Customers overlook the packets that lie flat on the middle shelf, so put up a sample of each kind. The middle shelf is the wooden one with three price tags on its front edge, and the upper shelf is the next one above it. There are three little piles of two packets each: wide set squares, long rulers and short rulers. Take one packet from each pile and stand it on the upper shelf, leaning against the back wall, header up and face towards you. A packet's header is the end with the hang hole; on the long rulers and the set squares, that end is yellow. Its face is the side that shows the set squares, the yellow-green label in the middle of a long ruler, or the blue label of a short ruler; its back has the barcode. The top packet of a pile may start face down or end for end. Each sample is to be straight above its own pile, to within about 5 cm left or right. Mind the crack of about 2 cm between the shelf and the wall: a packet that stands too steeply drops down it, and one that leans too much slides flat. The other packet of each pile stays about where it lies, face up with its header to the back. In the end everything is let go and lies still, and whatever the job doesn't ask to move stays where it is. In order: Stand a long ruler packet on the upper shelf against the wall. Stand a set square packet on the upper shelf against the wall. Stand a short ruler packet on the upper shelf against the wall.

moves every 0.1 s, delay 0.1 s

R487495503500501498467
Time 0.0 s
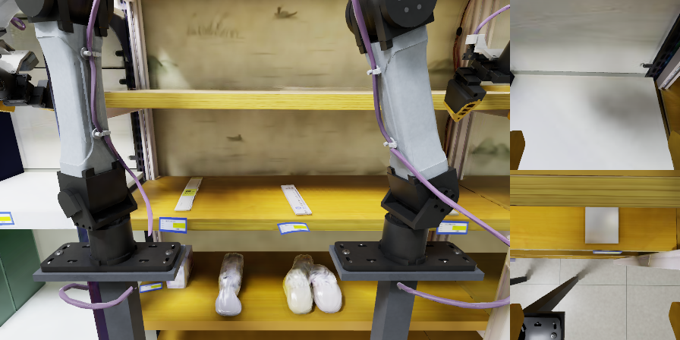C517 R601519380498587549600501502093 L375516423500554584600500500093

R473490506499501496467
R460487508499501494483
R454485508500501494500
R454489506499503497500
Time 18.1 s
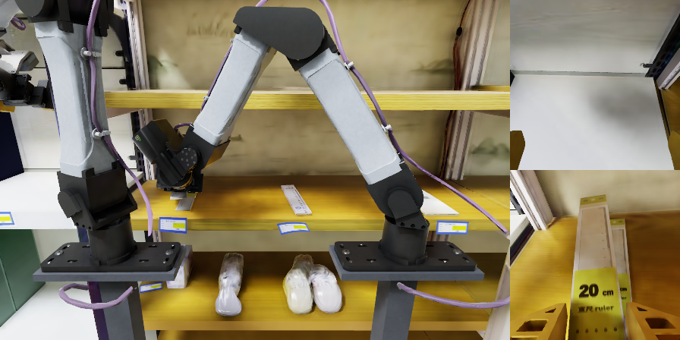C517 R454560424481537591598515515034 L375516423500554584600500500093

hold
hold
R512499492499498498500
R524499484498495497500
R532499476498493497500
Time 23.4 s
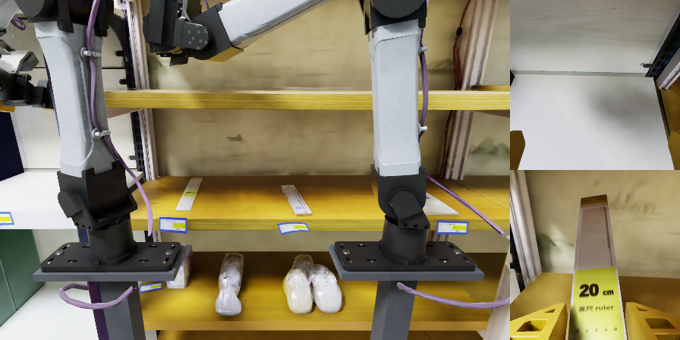C517 R462481417491493599600501509034 L375516423500554584600500500093

R480482541504501498500
R482489533503500496500
R483494530503499494500
R481496527502498494500
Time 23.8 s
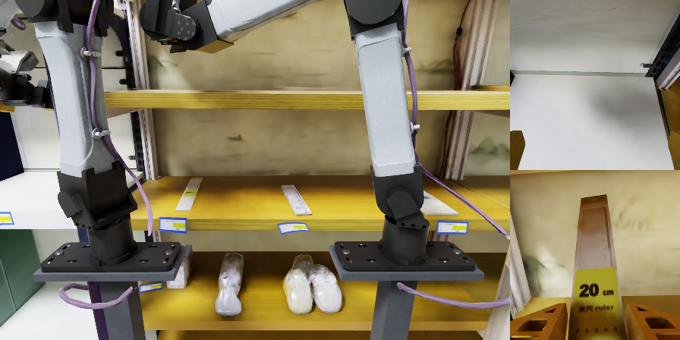C517 R462474427499490600600503501034 L375516423500554584600500500093

R482495529502498494500
R484495529502498494500
R483500523501496493500
R481504520501495492500
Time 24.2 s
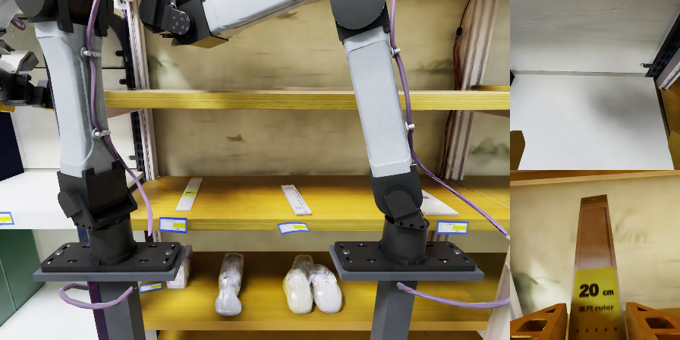C517 R462469433504488599600505497034 L375516423500554584600500500093

R480507519500495492500
R480509520500495492500
R481509520500495492500
R482509520500495492500
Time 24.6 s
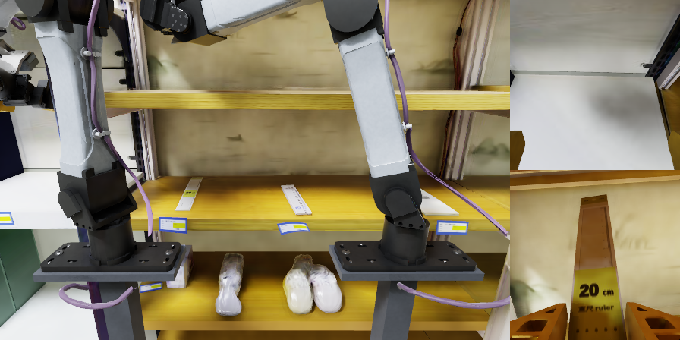C517 R462468436505488599600505495034 L375516423500554584600500500093

R482508520500495493500
R481508518500494493500
R481509515500494493500
R481510512500494493500
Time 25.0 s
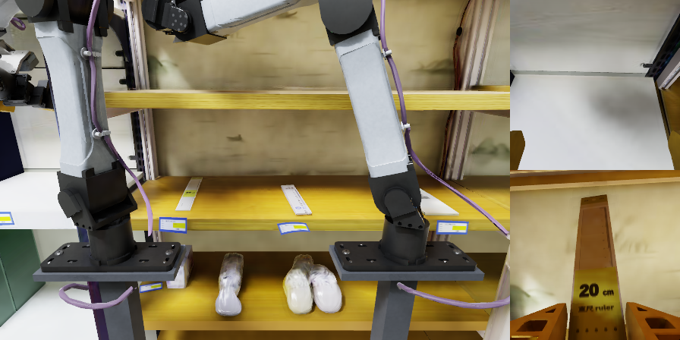C517 R462467439506488599600504494034 L375516423500554584600500500093

R481511511500494493500
R481510511500494493500
R481510511500494493500
R481510511500494494500
R481510511500494494500
R481510511500494494500
R481510511500494494500
R481510511500494494500
R484510509500494494500
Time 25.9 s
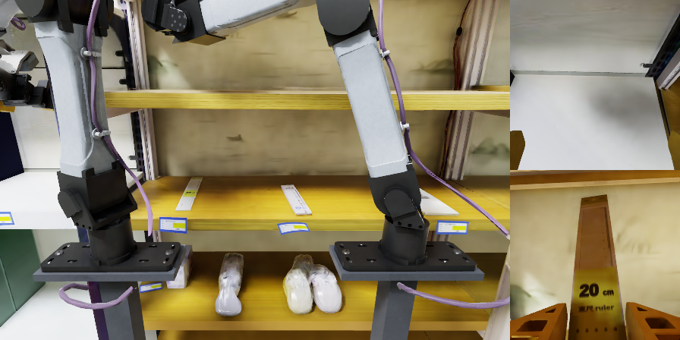C517 R461468440505487599600503495034 L375516423500554584600500500093

R489506505500495496500
R494501502500497498500
R497498500
R498498500
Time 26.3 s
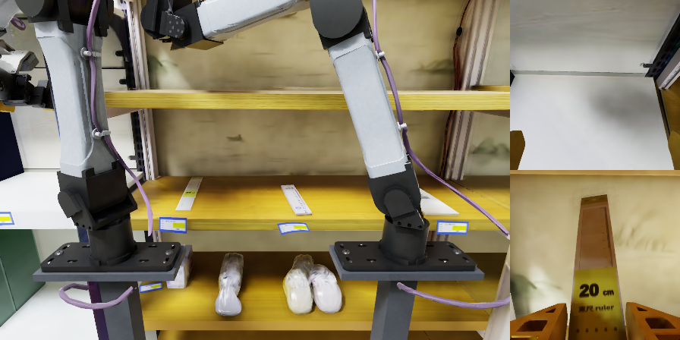C517 R458471441501488599600497499034 L375516423500554584600500500093

R498498500
R498498500
R498497500
R498497500
R498497500
R498498500
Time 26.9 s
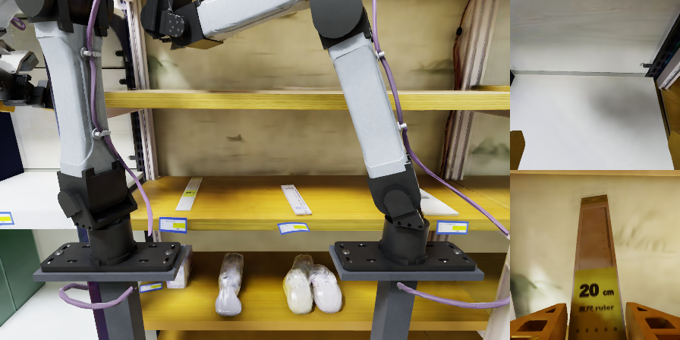C517 R458471441501488599600497499034 L375516423500554584600500500093

R498499500
hold
R499503506
R499505513
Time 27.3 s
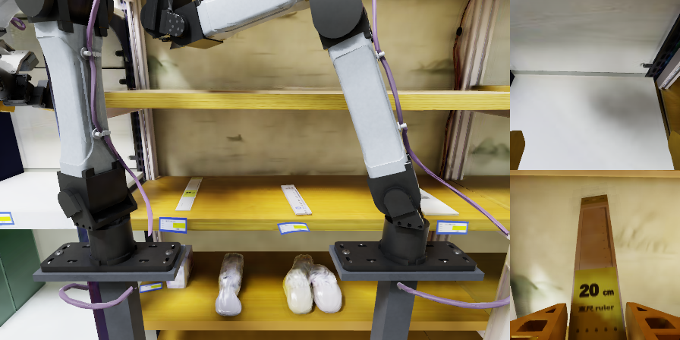C517 R458470441500488599600497499034 L375516423500554584600500500093

R499508518
R500509520
R499509519
R498508518
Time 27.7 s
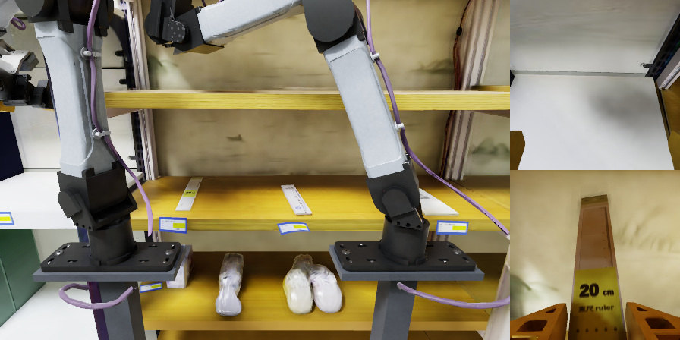C517 R458473446501488599600496499034 L375516423500554584600500500093

R500508521
R502509525
R505509527
R506508528
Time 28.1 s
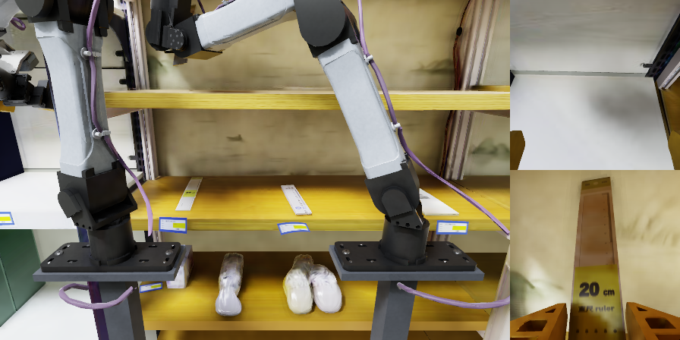C517 R456476450499488599600496501034 L375516423500554584600500500093

R507508527
R506507526
R505507524500501503500
R504507522500501503500
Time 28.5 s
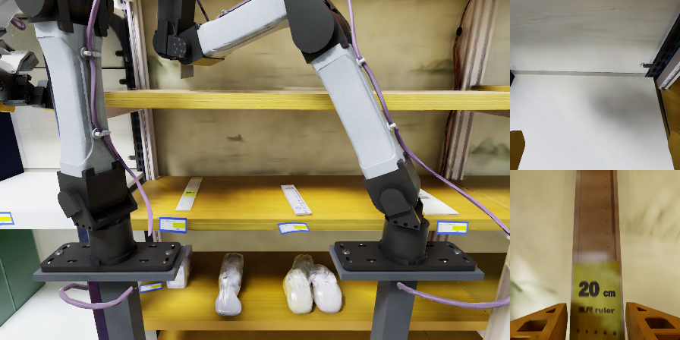C517 R456479458499488599600495500034 L375516423500554584600500500093

R504508521
R503508521
R503506515
R503505514
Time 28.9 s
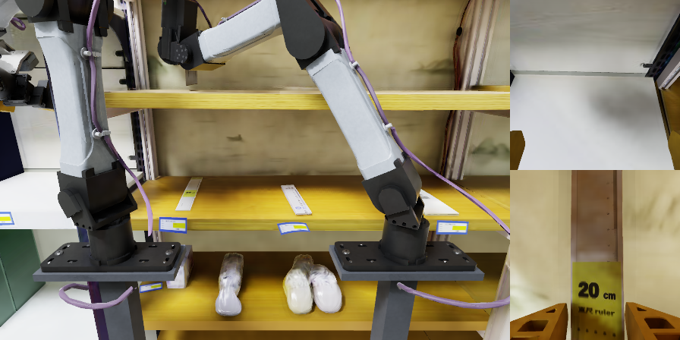C517 R457481464499489599600496500034 L375516423500554584600500500093

R502504512
R500504511501499503507
R499506508
R500508506
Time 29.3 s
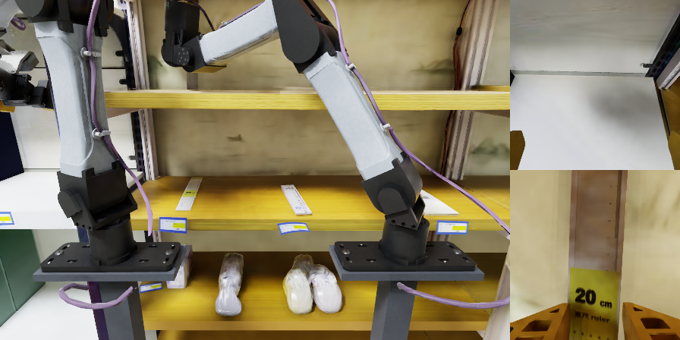C517 R458482468500488599600496500029 L375516423500554584600500500093

R500508504500500502507
R500509503
R500511503
R500510503501500503507
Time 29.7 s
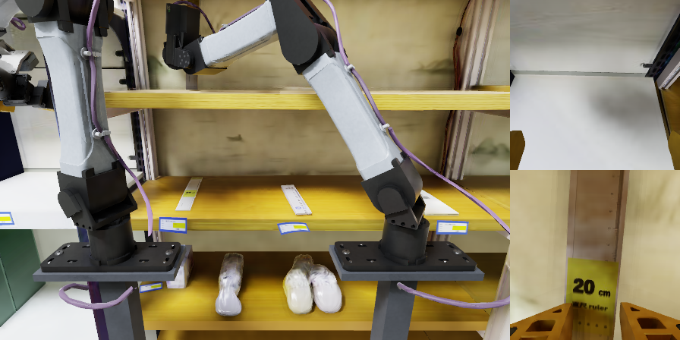C517 R457484469499489599600495500027 L375516423500554584600500500093

R501509502501500503500
R502507501501500503500
R502506501501500503508
R502506501501500503500
